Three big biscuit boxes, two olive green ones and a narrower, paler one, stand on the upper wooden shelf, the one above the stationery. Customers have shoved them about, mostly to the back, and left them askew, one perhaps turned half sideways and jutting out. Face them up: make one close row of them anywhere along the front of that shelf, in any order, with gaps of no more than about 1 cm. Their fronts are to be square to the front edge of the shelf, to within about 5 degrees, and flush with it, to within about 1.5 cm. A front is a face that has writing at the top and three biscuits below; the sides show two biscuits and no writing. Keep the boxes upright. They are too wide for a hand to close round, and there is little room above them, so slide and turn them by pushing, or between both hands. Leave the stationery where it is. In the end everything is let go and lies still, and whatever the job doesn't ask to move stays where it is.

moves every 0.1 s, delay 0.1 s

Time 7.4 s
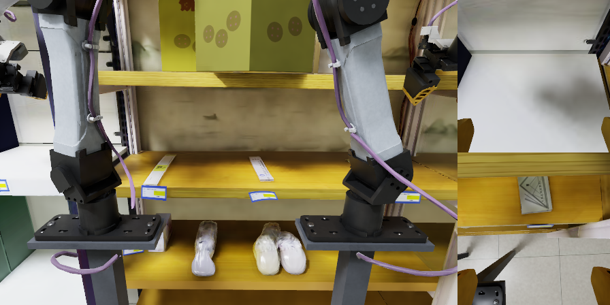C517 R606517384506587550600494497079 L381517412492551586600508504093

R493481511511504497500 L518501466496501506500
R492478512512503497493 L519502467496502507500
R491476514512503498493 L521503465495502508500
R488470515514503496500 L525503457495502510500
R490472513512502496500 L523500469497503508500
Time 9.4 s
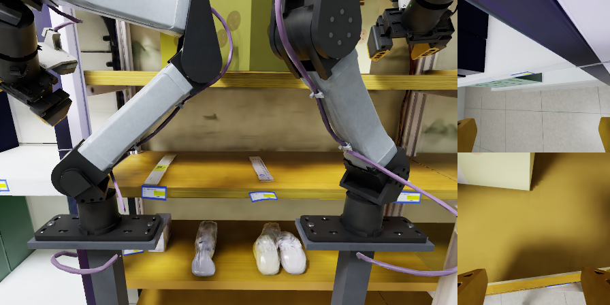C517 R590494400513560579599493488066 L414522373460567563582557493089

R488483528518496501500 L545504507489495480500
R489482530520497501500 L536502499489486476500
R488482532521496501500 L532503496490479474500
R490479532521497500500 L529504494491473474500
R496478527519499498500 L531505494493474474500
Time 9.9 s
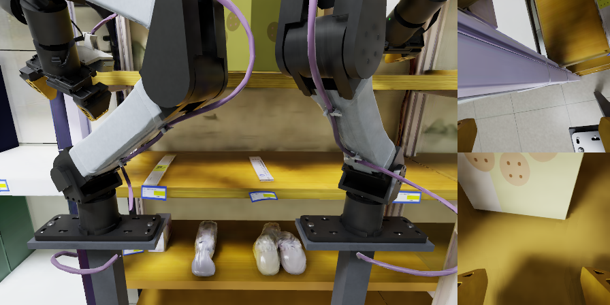C517 R582494410502547588600500497066 L432522380483581557591536477089

R500479522517501498500 L534504496495477475500
R503480516514502498500 L529501496497481479500
R504480511511503497500 L530494500499488483500
R504481507509502496500 L530488503501494486500
R504484504507502496500 L529485505503499489500
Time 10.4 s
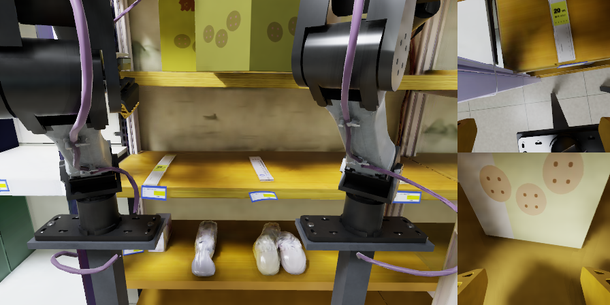C517 R580492416499537593600503500066 L447522382501585552598510482089

R504487503506502496500 L527480505505500490500
R503488502506502496500 L527475506507500491500
R503489502505502496500 L525473508509502492500
R503489502505502496500 L526469507511502491500
R502489502505501496500 L525467507511500491500
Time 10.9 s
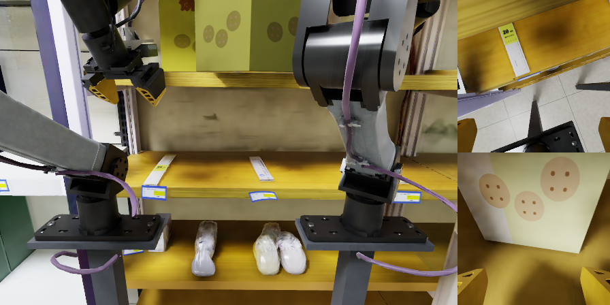C517 R580491416500535594600502499066 L462516381521582553593499464089

R502489501505501496500 L524468506511502492500
R501489501505501496500 L524466507512501490500
R501489501505501496500 L523464507514500490500
R502489502505501496500 L520466506513501490500
R502489502505501497500 L524464508514502489500
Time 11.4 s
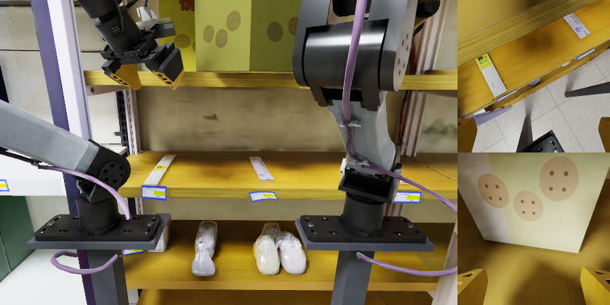C517 R580491416500535594600502499066 L474508377538575554584495446089

R502489502505501497500 L524464511515501488500
R501489501505501496500 L523468509513502490500
R502489501505501496500 L527466510514504488500
R502489501505501496500 L526465512515504487500
R502489502505501496500 L524467510514505487500
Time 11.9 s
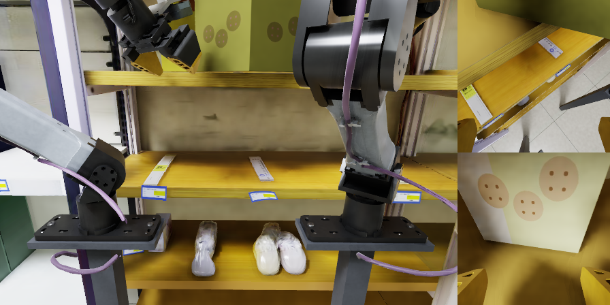C517 R580491416500535594600502499066 L483501377550565557577496437089

R502489502505501496500 L524469508514507488500
R502489501505501496500 L522473508513508490500
R502488501505501496500 L521477507513509491500
R502489501505501496500 L520481505511509492500
R502489501505501496500 L514484503509507494500
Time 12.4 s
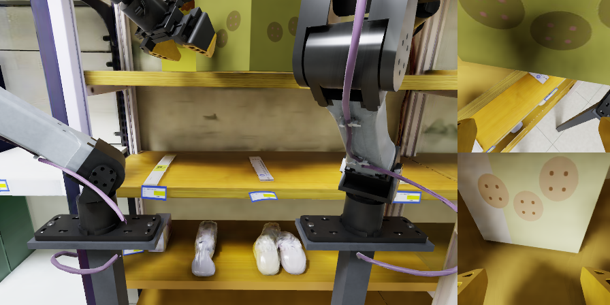C517 R580491416500535594600502499066 L490494378562553558570496429089

R502489501505501496500 L512483502509507493500
R502489501505501496500 L510484501509507493500
R502489501505501496500 L510485501509507493500
R502489501505501496500 L510484500509508492500
R502491502504501497500 L511483500509508492500
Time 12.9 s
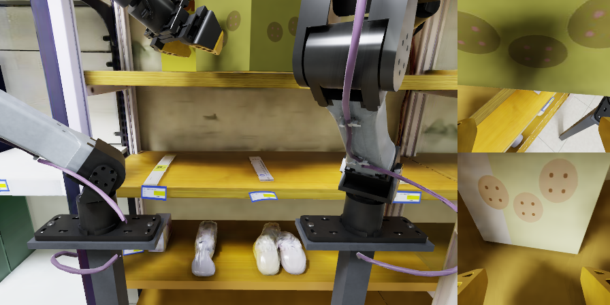C517 R580491417500535594600502499066 L494493378568547556564499423089

R502494502503501498500 L509484501509507492500
R501496501 L507484500507505493500
L504486501506503494500
L502486500505502495500
L501488501504501495500
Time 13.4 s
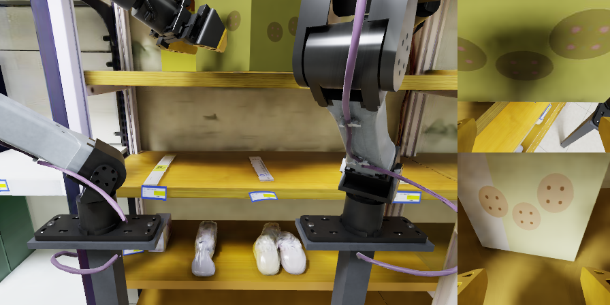C517 R581489417501532595600500499066 L496492378573542554559501419089

L500489501503501495500
L500489501503500495500
L500489501503500495500
L500489501504500495500
L500489501504500495500
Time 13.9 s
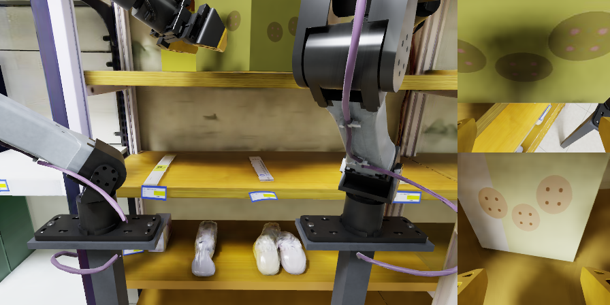C517 R581489417502532595600500498066 L496491378573542554559501419089

L500489501504500496500
L500489501503500496500
L500489501503500496500
L500489501503500496500
L500489501503500496500
R498500511503500500500 L506488506505499493500
R497500521506500500500 L513488510507498491500
R498499529508501500500 L517489513508498490500
R504494530509503499500 L518486514509499489500
R513492530507505499500 L520482514509494489500
R518493530505505499500 L524481513508490490500
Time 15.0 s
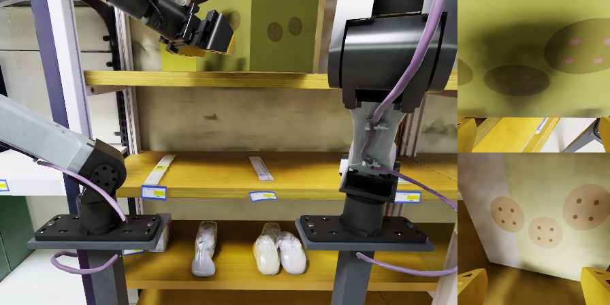C517 R577490425498526597600500502066 L500492380575537555559501419089

R520494527503504499500 L526482513507486491500
R517494523503503499500 L523484514505482491500
R514493520 L520485516504480491500
R500500500500500500500 L500500500500500500500
R500500500 L500500500500500500500
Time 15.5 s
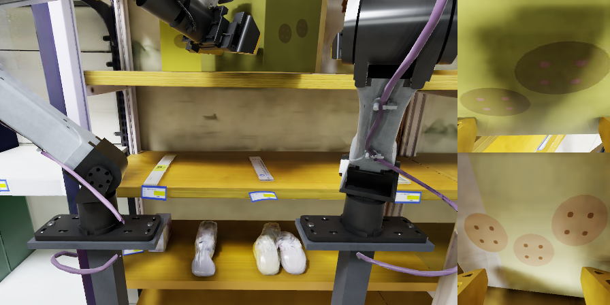C517 R582490432501525597600500499066 L511493381570533563566505425089

R499499498 L497498499
L499498498
L498498499
L498498500
L498498500
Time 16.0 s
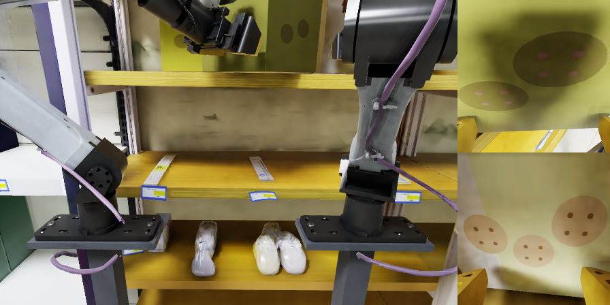C517 R582490432502524597600500498066 L511493381571533562565504424089

L498498501
L498498501
L498498501
L498498501
L498498501
L498498501
L498498501
R499498500 L498498501
R499497500
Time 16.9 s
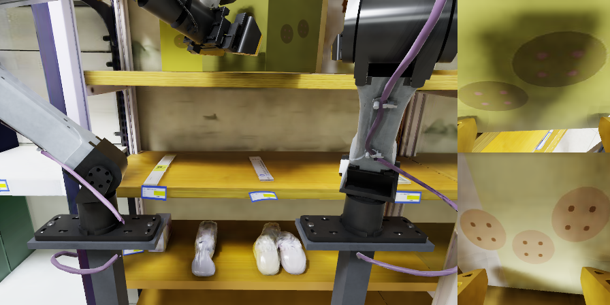C517 R582491432501526597600501498066 L511493381571533562565504424088

R499497500
R499496500
R499496500
R499496500
R499495500
R500495500
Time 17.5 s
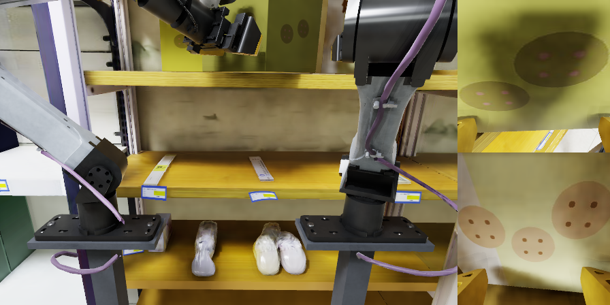C517 R582492432501527596600501498066 L511493382570533563565504424088

R500495500
R502493503503500498500 L495493507501494496500
R504492505504500498500 L490486515502488492500
R506491508504500498500 L497484518502484491500
R507488510504500497500 L506482519502483489500
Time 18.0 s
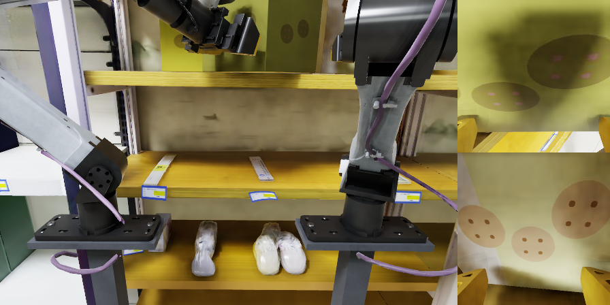C517 R582492432501527596600501498066 L509492384567532567569506428088

R508486512505500497500 L515482515502483489500
R509486513505500497500 L519481514502483489500
R507487511505500497500 L520482512502483489500
R504488510505499497500 L518481512502484488500
R505488498505499497500 L517482512502484488500
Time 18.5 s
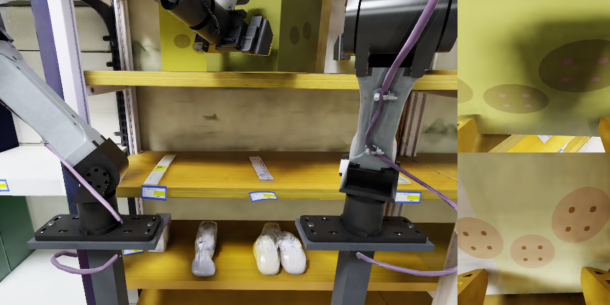C517 R584491434502527596600501498066 L515492388556528578580508440088

R507487488505499497500 L517482511502484488500
R520487483505497497494 L517484511502484489500
R529487482504493497494 L517485512502484489500
R519488487503492496500 L511485510501488490500
R517489495503487496494 L510485509501489490500
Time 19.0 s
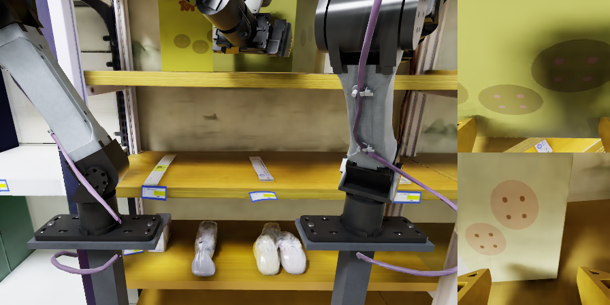C517 R595491430505526596600502494060 L523492392544525586588508453088

R517492499503484497494 L510486508501490491500
R523490499503486497500 L511487509501490492500
R525491504504486497493 L512488509501490492500
R517491508504485497493 L512489509501491492500
R516491510504486497500 L511490508501492493500
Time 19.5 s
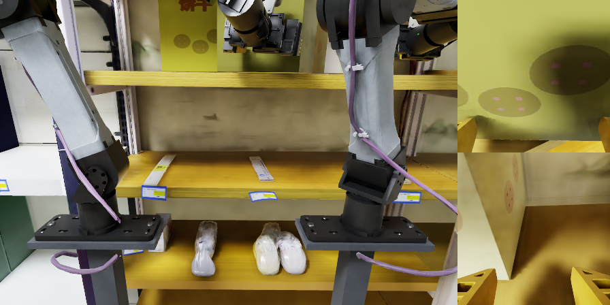C517 R606490431493526596600503506050 L528491395537523590592508461088

R513493507504489497500 L510491507501493493500
R507493508503491497494 L507491505500495493500
R502494509503492497494 L504491504500496493500
R501494510502493498500 L503492503500497494500
R501496509502494498500 L503492502500497494500
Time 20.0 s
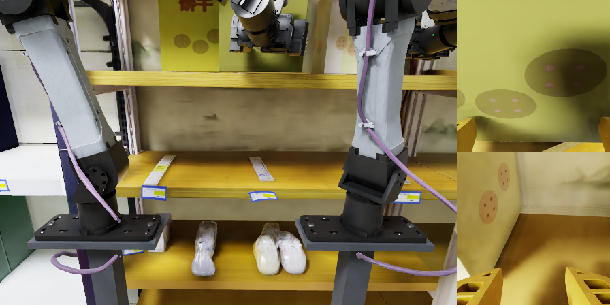C517 R613489436484523596599502516042 L530490396533522592593507464088

R501496509502495499500 L503492502500497494500
R499496509501495499500 L503492503500497494500
R498495510502495498500 L503492503500497494500
R498494510502495498500 L503492503500497494500
R497496507501495499500 L503492503500497494500
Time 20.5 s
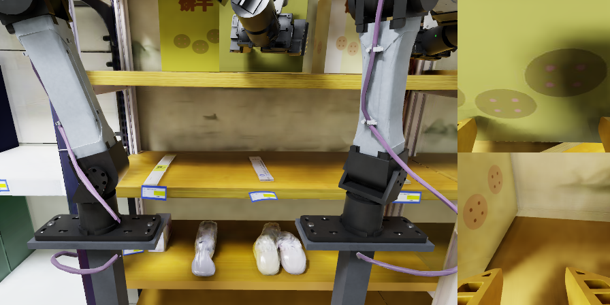C517 R615489439482523596598502518042 L530490396533522592593507464088

R497495505502496498500 L503492503500497494500
R495495503502496498500 L503492503500497494500
R494496502501496499500 L502492502500498495500
R494497502501497499500 L501493502500498496500
R494497502501497499500 L500495501500499497500
